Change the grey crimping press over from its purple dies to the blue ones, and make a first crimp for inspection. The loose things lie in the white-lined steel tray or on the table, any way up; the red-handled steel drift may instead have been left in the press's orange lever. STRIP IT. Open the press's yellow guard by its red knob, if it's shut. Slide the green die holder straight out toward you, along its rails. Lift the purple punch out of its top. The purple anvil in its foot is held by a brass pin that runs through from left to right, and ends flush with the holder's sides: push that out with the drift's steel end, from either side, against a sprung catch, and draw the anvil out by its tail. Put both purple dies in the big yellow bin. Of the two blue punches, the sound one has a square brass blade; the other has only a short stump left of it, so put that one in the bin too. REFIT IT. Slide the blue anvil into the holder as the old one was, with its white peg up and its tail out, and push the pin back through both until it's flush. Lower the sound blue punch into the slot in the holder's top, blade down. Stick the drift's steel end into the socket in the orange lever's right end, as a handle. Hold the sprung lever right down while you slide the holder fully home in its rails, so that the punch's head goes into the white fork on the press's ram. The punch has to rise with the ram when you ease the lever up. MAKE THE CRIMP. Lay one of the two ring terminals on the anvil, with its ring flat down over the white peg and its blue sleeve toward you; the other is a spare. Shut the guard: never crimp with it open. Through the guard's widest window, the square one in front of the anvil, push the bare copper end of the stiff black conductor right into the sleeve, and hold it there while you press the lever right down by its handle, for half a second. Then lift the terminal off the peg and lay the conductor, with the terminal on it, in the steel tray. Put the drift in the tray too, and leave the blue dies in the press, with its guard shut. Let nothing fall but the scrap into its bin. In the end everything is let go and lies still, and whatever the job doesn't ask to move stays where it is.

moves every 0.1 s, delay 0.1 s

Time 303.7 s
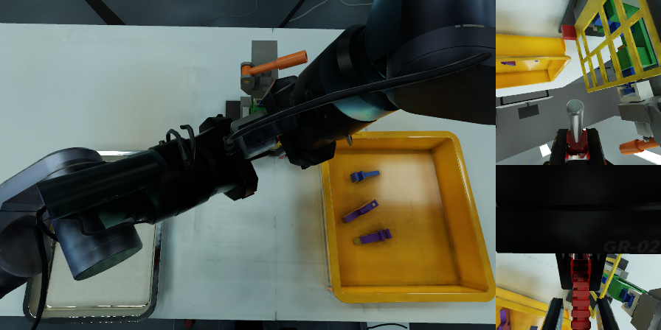C573 R510597290463593503458481589031e595536271 L505601289575548546458480588016e405574224

R506487501
R507487501
R507487501
R506487501
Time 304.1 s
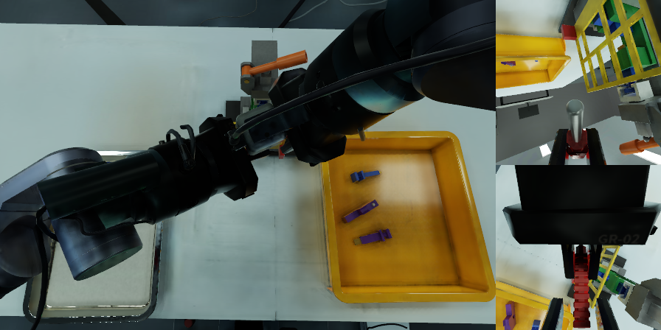C573 R512592290463593502458481589031e597534271 L505601289575548546458480588016e405574224

R504492501e503488500
R502497501e502491501
hold
hold
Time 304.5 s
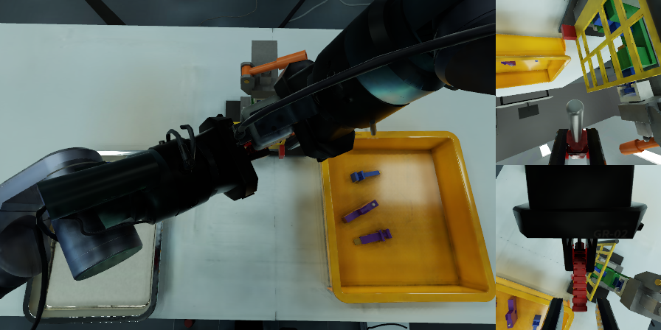C573 R513589290463593503458480588031e598530271 L505601289575548546458480588016e405574224

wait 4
L492508499498498501490e496497496
L470528496494493503490e485489487
L441552490488487508490e473477475
L415570477484484512490e465465468
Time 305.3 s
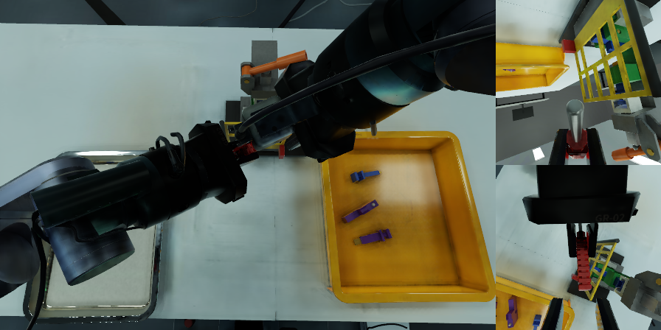C573 R513589290463593503458480589031e598530271 L497607288570552548452485586016e401570221

L400572462482483514490e463454466
L393567446481485515490e465446470
L398553438481488514490e471444477
L411538436483492513490e478448486
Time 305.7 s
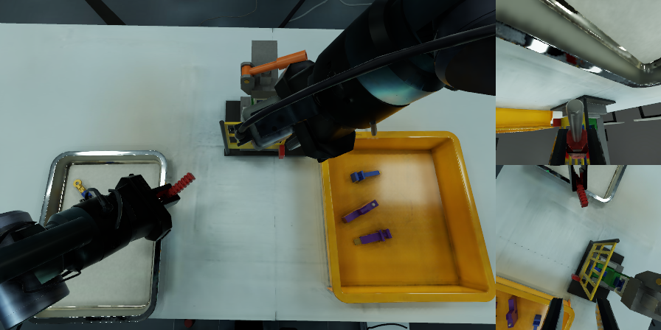C573 R513589290463593503458480589031e598530271 L458634272548575546435496576016e387553209

L432523446487495510490e485458493
L458512464491498506490e492474497
L482504486496500503490e497489499
L495501498
